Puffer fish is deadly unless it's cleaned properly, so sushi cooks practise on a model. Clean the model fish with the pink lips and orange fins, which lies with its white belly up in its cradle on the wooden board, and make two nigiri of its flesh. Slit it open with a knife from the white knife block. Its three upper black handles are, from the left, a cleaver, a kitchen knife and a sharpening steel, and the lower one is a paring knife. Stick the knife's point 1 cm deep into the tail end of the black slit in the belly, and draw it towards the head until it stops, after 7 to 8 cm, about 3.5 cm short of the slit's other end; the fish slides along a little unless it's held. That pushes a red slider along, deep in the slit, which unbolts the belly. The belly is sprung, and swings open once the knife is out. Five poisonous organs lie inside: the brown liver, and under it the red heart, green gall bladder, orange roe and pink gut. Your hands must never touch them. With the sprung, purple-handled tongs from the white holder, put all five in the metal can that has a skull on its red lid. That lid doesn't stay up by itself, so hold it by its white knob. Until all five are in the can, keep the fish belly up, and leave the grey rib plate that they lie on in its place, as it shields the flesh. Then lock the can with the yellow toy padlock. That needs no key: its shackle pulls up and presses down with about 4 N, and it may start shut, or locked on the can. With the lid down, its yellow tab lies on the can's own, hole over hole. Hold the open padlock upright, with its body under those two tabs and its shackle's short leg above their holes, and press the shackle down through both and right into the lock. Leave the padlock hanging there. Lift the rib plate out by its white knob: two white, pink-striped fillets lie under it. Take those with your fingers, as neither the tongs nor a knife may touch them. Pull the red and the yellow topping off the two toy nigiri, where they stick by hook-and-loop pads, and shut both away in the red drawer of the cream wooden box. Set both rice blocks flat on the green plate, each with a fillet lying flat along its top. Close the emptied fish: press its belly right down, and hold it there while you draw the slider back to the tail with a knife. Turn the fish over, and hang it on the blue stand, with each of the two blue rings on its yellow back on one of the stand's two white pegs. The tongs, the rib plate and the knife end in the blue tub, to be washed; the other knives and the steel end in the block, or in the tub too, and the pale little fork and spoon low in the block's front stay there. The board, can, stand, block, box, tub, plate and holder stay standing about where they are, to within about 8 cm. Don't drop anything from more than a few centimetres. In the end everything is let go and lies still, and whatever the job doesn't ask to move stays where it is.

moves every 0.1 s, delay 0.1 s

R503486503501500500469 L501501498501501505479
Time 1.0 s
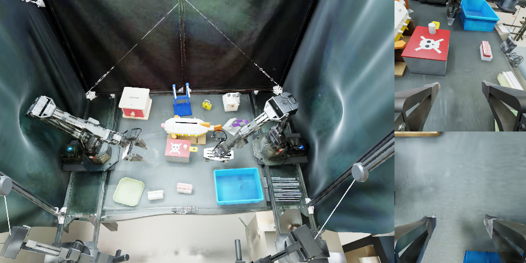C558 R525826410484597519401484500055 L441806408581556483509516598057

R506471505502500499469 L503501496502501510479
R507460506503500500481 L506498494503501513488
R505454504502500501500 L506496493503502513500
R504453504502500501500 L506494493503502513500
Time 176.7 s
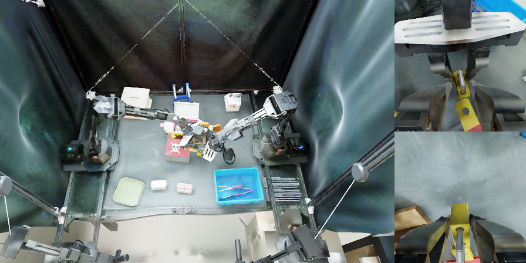C558 R513822417475596511540500592022 L509809419560573466549500587026

R505507504 L499500495
R506507504 L498500494
R505507503 L498501495
R506507504 L498501494
R505507503 L498501495
R505507503 L498501494
R505507503 L498501494
R505507503 L498500496
R505507503 L498501497
R506506503 L498501497
R506507504 L498501497
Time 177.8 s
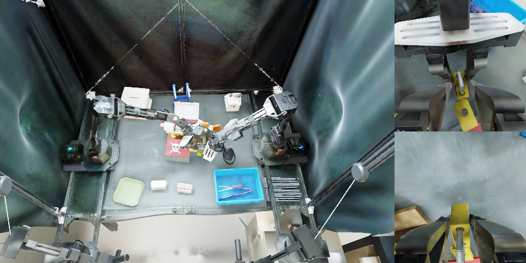C558 R513822417475596511540499592022 L509809418559573466550500587026

R504506503 L498501497
R504505503 L498501497
R504505503 L498501497
R505505503 L498501496
R504505503 L498501496
R504505503 L498502497
R504505503 L498501497
R503504503 L498501497
R504504503 L498501497
R503504502 L498502497
R504505503 L498501497499500500474
R504505503 L498502497499500500474
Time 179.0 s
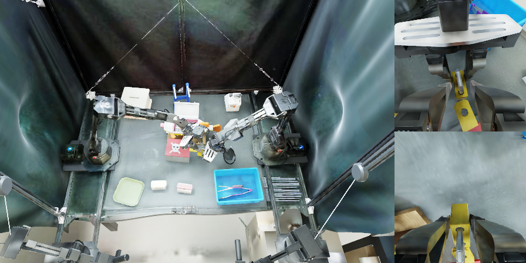C558 R514822417475596512540499592022 L510809418560573466549500587014

R503504503 L497501497499500500487
R503504503 L498501498500500501493
R504505503 L497502498500500501493
R503504503 L497501497500500501493
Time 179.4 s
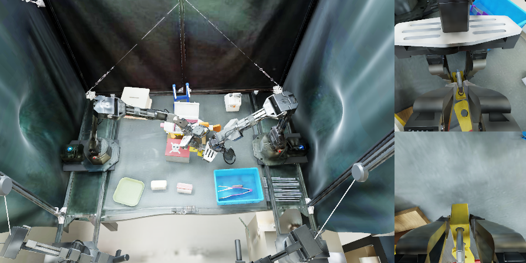C558 R514822417476596512540499592022 L510809418560572466549501587008

R504505502 L498501497
R503504502 L497503497
R504504502 L497501498
R503504502 L497501497
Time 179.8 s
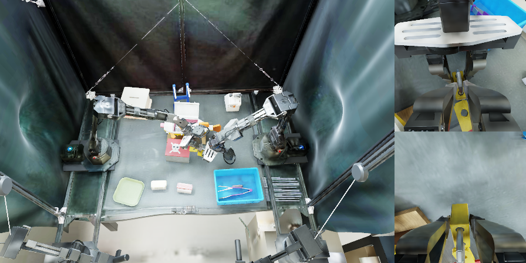C558 R513823417475596512540499592022 L510809418560573466548501587008

R504505502 L497501497
R503504502 L497501496
R503504502 L498501497
R503504502 L497501497
R504504503 L497501497
R503503501 L497502497
R503503502 L498501496
R503503502 L498501497
R503503502 L498500497
R502502501 L498501497
R503503502 L498501497
R503503501 L498501496
R503503502 L497501496
R503503502 L498501497
R503503502 L498501496
R503503502 L498501496
R503503502 L497502497
R503503502 L498501497
R503503501 L497501497
R502502501 L498500497
R503503502 L498501497
R503503501 L498499497
R503503501 L497495497
R503503502 L498493497
R503502501 L498489497
R503502501 L498487496
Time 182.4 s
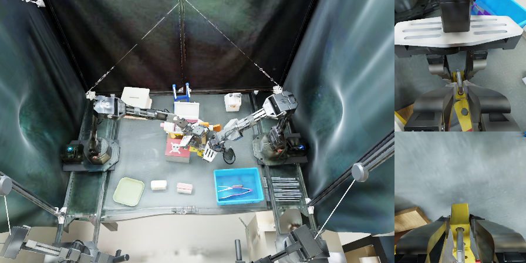C558 R513823417475596512540499592022 L509809419559573467548501588008

R503502501 L499484496
R503502500 L499482495
R505503501 L499480495
R504503500 L499479496
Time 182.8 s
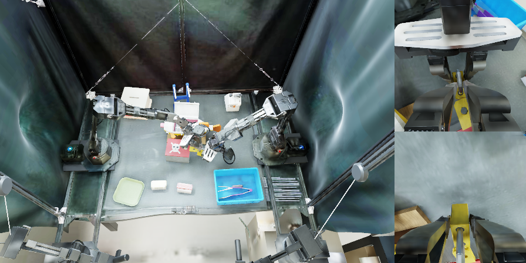C558 R513823418475596512540499592022 L509808419558574467548502588008

R505503500 L499480496
R504502500 L499480495
R504502501 L500479496
R504502500 L500477496500502497494
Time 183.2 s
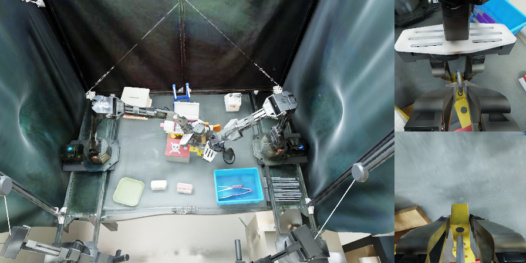C558 R513823418475596512540499592022 L509805419558574467548502588008

R504503500 L499478496500502498494
R504503500 L499481496
R505503501 L500482496
R505503501 L500483496500501497494
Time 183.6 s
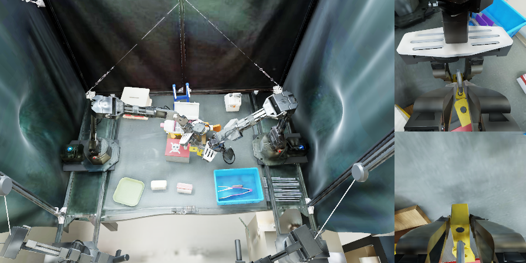C558 R513822417474596512540499592022 L509804419558575466548502587008

R504503501 L500483496500501497494
R505503500 L500484496500501497494
R504503500 L501482496500501497494
R505504501 L500483496500501497494
R505503500 L500484496500501497494
R505504500 L501483496500501497494
R504503501 L500484496500501497494
R504503501 L500483496500501497520
R505503500 L500483496500501497520
R504503501 L500484496499501497515
R502501500 L501490498
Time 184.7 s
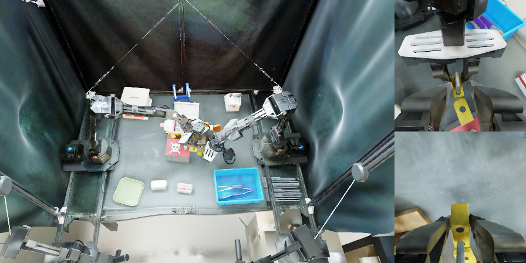C558 R514823418476596512540498592022 L509802418558574466549502587026

R502501499 L501491498
L501491498
L501490499
L501491500
L501491500
L494484499
L487477498
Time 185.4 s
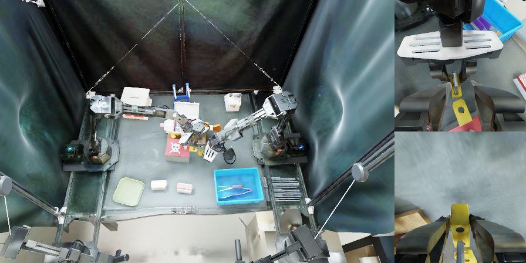C558 R514823418476596512540498592022 L508800418558573465549502587026

L480476499501500499500
L476481500
L475490503502500503500
L477498504503500504500
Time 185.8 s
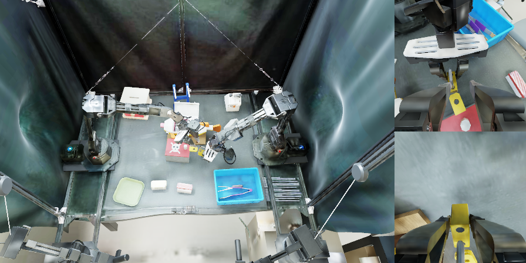C558 R514824418477596512540498592022 L502795417558574466550501587026

L480503506503500504500
L486503505502500503500
L489501505
L489501506501499502500
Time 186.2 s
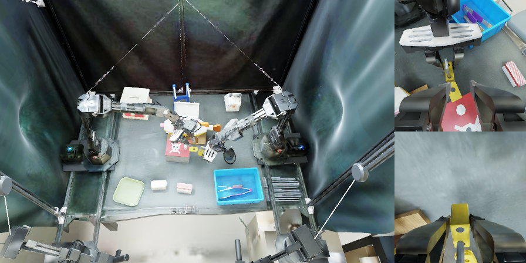C558 R514824418477596512540498592022 L497796418555577468551500586026

L489501505
L489502505501499503500
L490500505
L489501504501499502500
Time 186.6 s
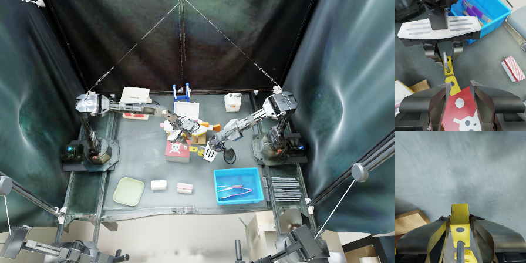C558 R514824418477596512540498591022 L494797419553579469551500586026

L491501504
L494500503
L496500503
L497498503
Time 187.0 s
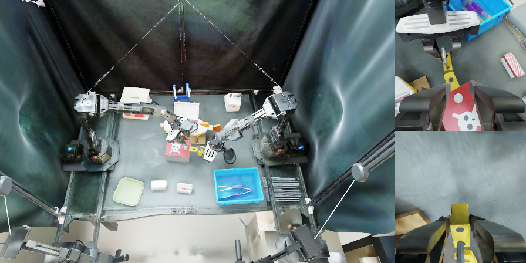C558 R514824418477596512540498591022 L492797420552580469550500586026

L497499503
L497500504
L497499503
L497500502
L498500502
L498499502
L498498502
L498499502
L498499502
L498499503
L498499502
L498499502
L498500502
L498499502
L498499502
L498499502
L498499502
L498499502
L498499502
L498499502
L498499502
L498499502
L498499502
L498499502
L498499502
R502496488 L489496505
R503491476 L479493508
R501489464500497501490 L472490509
R497488460500495501490 L470490510
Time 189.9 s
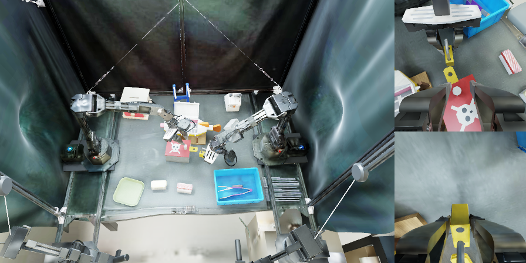C558 R516823412478597512541498591022 L487795422552580470550500587026

R489492460500493501490 L471491509
R483497459500491501490 L471493508
R485498470499494501490 L480496505
R483501470499493501490 L489499503
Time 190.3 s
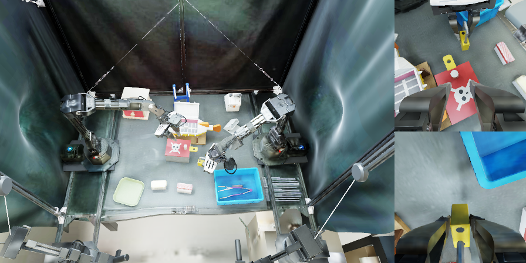C558 R512822400477597511533497594022 L478791425553579470549500587026

R482503469499492501490 L496501500
R484502474499493501490 L497503499
R487506478499495502490 L498502500
R488509483500497501490 L499502501
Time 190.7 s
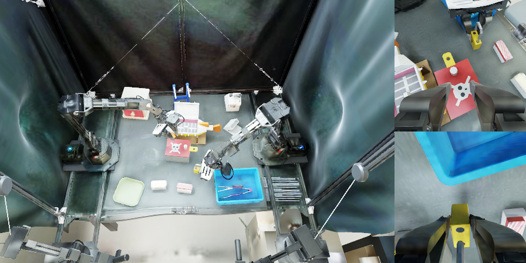C558 R508825392477597509526497596022 L477791425553579470549500587026

R489510483 L499501501
R491505487
R493505490 L499502501
R494504493 L499502501
